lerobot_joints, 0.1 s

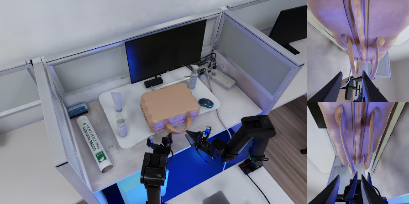R joints 65 100 20 81 43 90, 263 -21 90, 93 38 -3, -3 1 -100, 37. L joints -32 95 16 73 13 -86, 303 60 57, 68 -72 -14, 10 -10 99, 36. Camera -192 401 1092, 57 -28 -77, -44 -90 0
{"right_j1.pos": 64.8, "right_j2.pos": 99.9, "right_j3.pos": 20.4, "right_j4.pos": 81.1, "right_j5.pos": 42.7, "right_j6.pos": 89.7, "right_grip.pos": 42, "left_j1.pos": -31.9, "left_j2.pos": 95.4, "left_j3.pos": 16.3, "left_j4.pos": 73.0, "left_j5.pos": 12.9, "left_j6.pos": -85.6, "left_grip.pos": 41}

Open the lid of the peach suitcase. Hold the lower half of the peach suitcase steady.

{"right_j1.pos": 64.7, "right_j2.pos": 99.9, "right_j3.pos": 20.0, "right_j4.pos": 81.1, "right_j5.pos": 42.8, "right_j6.pos": 89.5, "right_grip.pos": 42, "left_j1.pos": -31.9, "left_j2.pos": 95.4, "left_j3.pos": 16.3, "left_j4.pos": 73.0, "left_j5.pos": 12.9, "left_j6.pos": -85.6, "left_grip.pos": 41}
